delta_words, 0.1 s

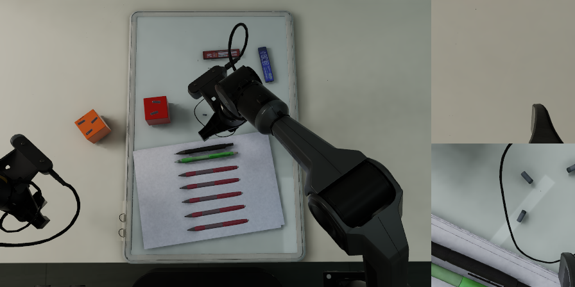R 43 811 210, 1 100 1, 79 -1 61, 2. L -343 741 44, 1 100 -1, 75 -1 -66, 40. Camera 865, 1 98 20, 100 -1 0

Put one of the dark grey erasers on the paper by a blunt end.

R right 6 up 6 near 25 tipnear 1 ccw 14 close 2 L right 0 tipaway 0 close 1
